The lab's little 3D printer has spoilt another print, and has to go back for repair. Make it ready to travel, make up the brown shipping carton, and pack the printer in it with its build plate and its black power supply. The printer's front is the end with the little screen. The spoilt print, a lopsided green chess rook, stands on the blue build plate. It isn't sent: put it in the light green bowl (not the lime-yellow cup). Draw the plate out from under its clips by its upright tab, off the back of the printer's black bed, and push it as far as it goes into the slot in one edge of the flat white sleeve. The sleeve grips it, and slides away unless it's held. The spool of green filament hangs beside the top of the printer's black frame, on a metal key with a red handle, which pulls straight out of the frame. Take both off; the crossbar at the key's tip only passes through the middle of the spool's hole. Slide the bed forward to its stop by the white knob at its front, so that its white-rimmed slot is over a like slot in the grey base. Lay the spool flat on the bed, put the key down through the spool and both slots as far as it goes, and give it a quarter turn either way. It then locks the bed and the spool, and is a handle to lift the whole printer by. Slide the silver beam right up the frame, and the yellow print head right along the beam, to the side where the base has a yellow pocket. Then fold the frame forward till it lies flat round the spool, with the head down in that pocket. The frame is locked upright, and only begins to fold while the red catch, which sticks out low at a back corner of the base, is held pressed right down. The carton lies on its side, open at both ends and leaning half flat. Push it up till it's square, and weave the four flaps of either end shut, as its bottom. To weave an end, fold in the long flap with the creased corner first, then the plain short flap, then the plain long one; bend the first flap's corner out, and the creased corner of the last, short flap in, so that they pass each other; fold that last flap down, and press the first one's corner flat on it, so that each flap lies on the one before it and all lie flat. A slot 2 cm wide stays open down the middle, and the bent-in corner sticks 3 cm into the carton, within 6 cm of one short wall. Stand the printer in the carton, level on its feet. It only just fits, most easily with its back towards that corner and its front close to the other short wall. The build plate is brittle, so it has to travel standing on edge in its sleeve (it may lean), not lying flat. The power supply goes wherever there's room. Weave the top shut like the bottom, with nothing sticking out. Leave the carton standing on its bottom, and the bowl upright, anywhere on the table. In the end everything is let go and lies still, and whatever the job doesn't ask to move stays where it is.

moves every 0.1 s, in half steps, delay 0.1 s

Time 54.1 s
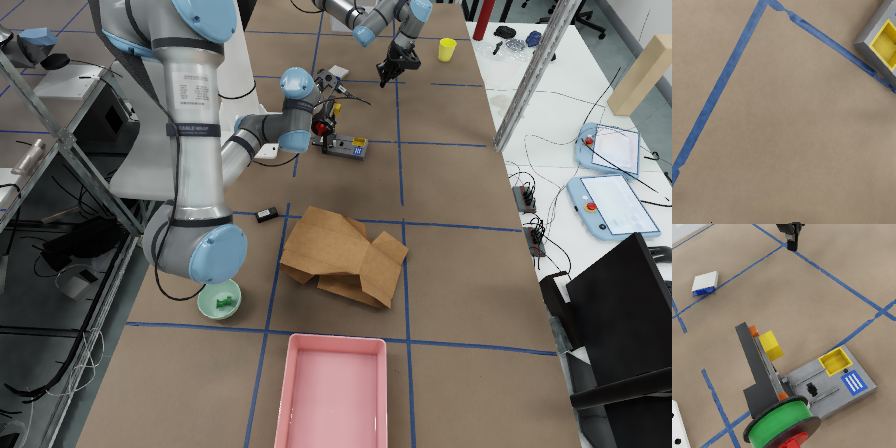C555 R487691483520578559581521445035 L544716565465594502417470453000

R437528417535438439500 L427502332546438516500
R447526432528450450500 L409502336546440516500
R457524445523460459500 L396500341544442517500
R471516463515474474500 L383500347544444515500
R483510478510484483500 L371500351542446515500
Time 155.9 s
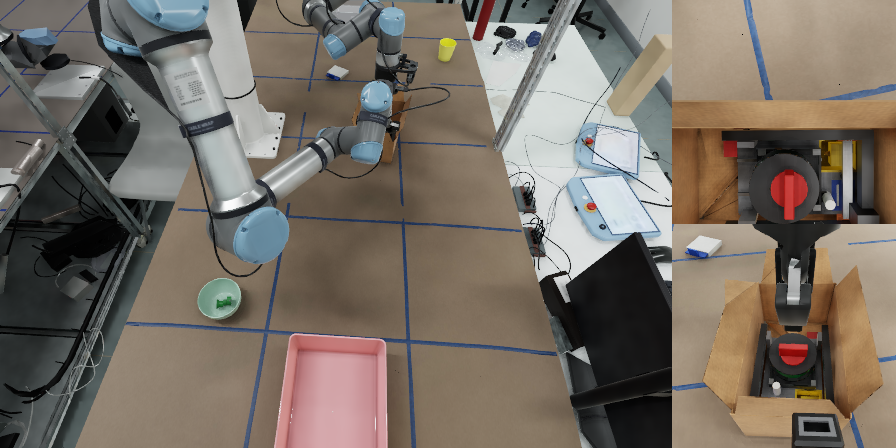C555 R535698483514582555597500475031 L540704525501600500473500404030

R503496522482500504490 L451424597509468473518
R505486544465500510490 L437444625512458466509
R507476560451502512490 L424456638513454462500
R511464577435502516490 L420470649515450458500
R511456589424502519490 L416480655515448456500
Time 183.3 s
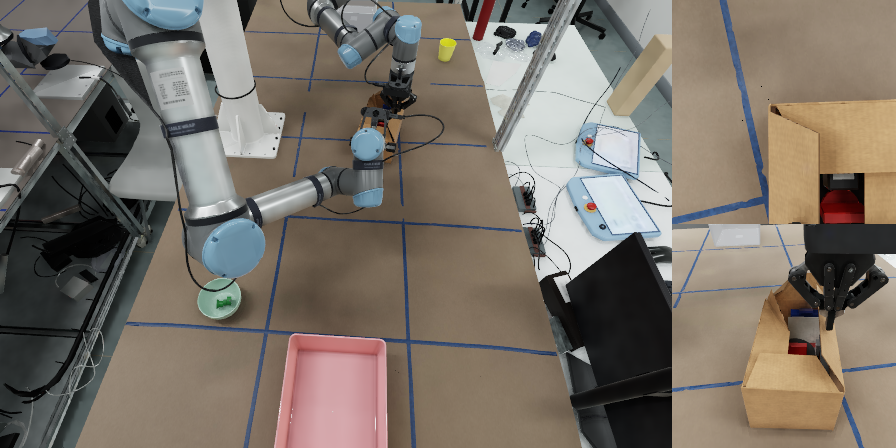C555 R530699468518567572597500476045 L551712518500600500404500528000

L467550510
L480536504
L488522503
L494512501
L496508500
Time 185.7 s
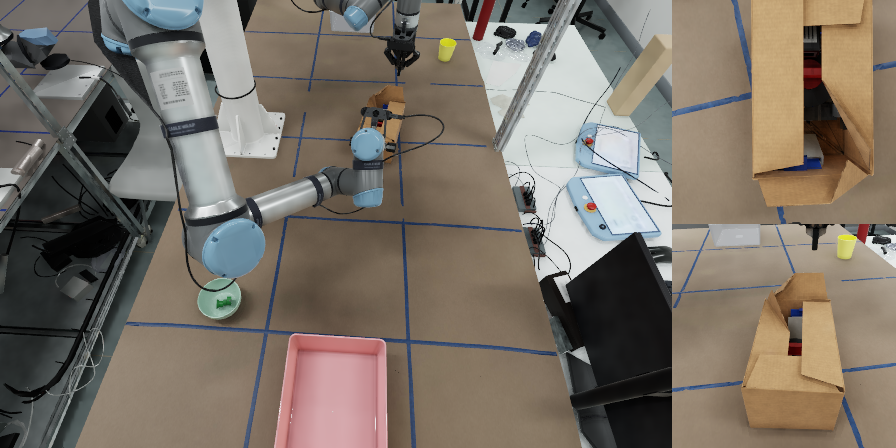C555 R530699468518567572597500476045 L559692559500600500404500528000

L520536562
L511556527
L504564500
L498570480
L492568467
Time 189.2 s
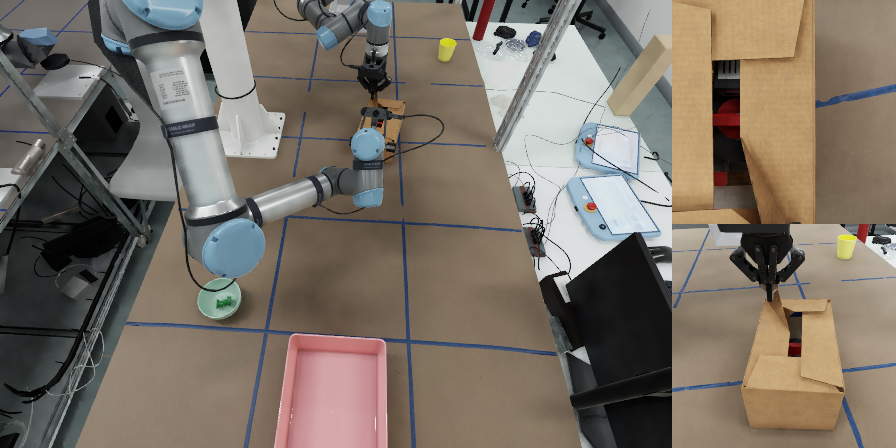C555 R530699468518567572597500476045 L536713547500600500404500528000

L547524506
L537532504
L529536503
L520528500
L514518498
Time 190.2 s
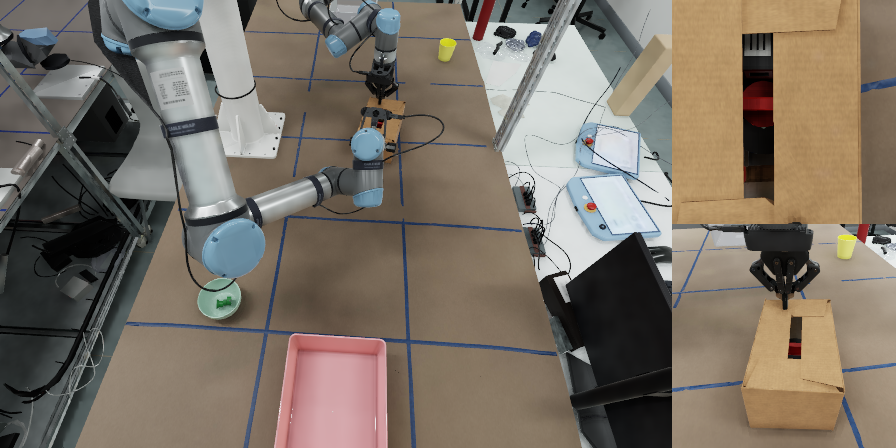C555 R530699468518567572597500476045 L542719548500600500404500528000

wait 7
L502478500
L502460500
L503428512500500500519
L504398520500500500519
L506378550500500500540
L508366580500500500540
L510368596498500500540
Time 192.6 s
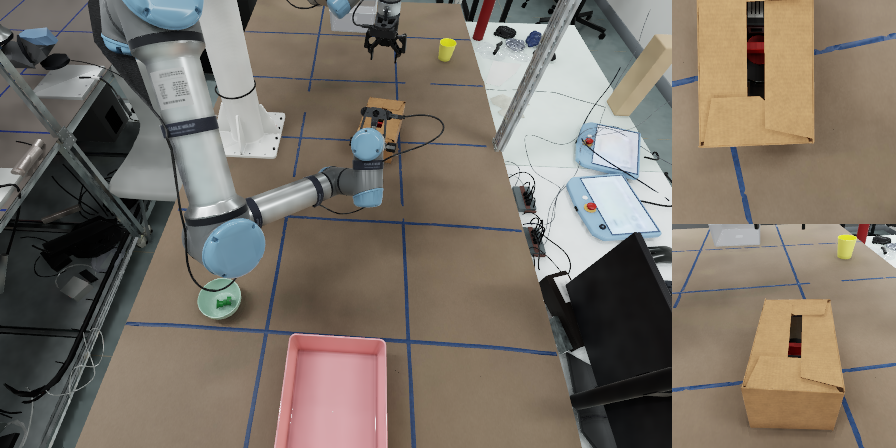C555 R530699468518567572597500476045 L544690568500600501404500528087

hold
hold
hold
hold
hold
R500500500500500500540
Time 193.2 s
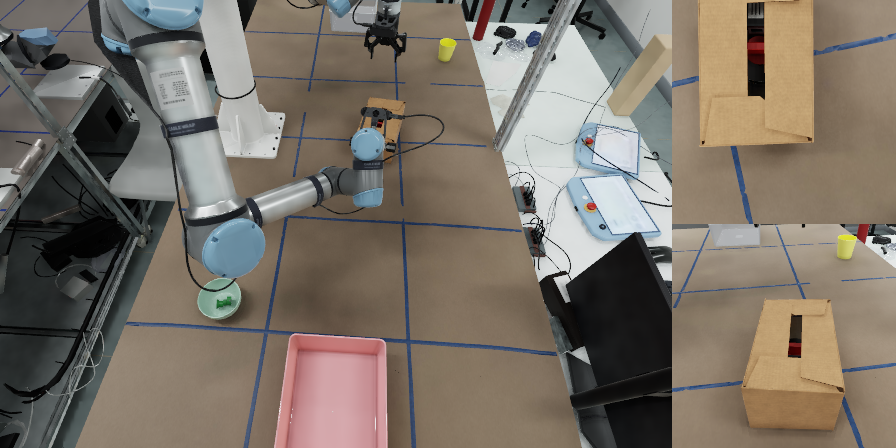C555 R530699468518567572597500476045 L544689568500600500404500528087

R500500500500500500540
R500500500500500500540
R500500500500500500540
R500500500500500500534
R500500500500500500518
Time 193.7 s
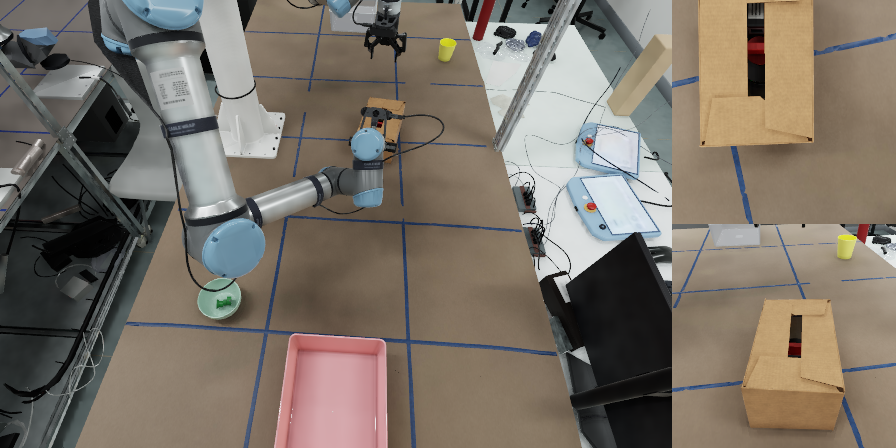C555 R530699468518567572597500476084 L544689568500600500404500528087

hold
hold
hold
hold
hold
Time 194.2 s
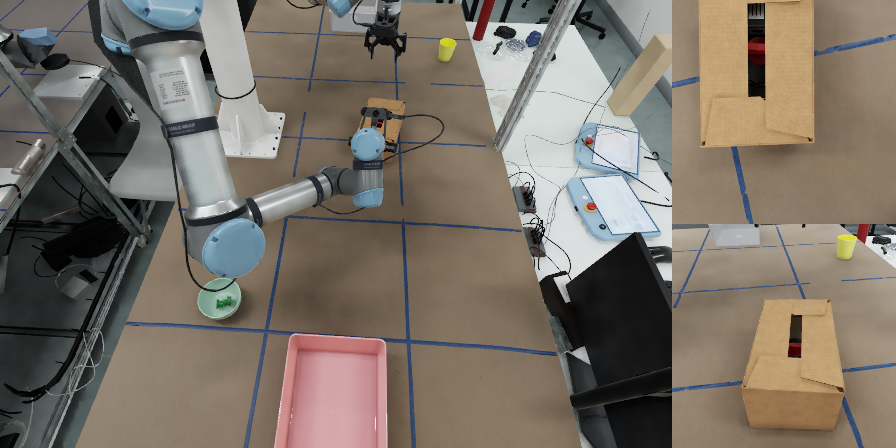C555 R530699468518567572597500476088 L544689568500600500404500528087

hold
hold
hold
hold
hold
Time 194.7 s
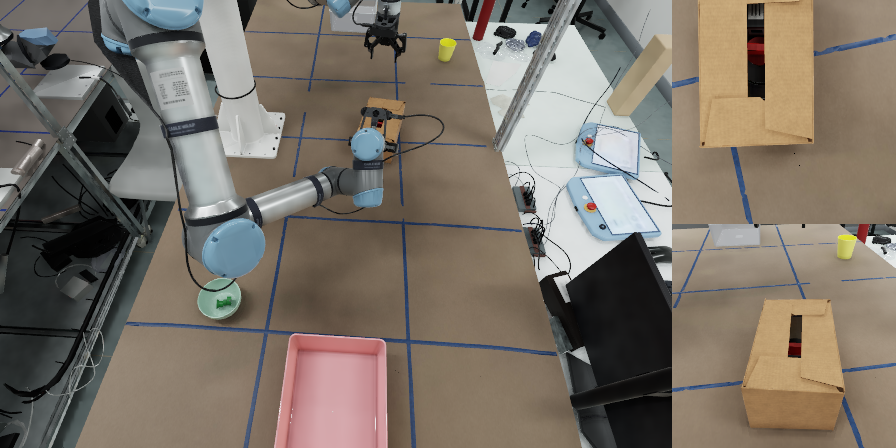C555 R530699468518567572597500476088 L544689568500600500404500528087

hold
hold
hold
hold
hold
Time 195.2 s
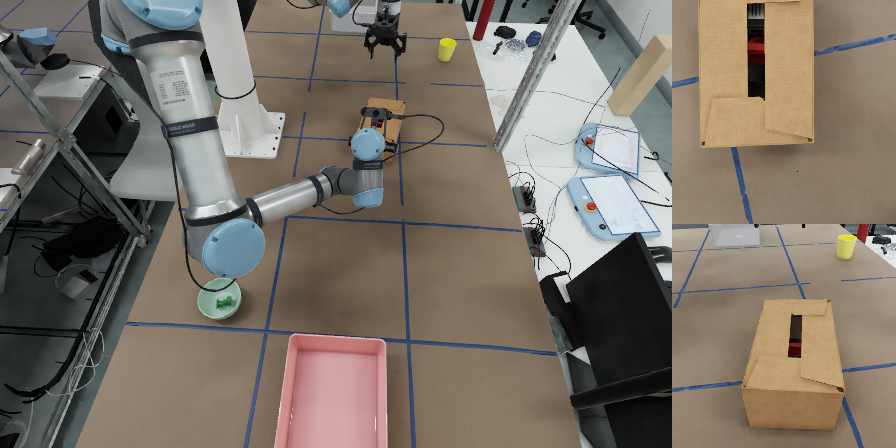C555 R530699468518567572597500476088 L544689568500600500404500528087

done
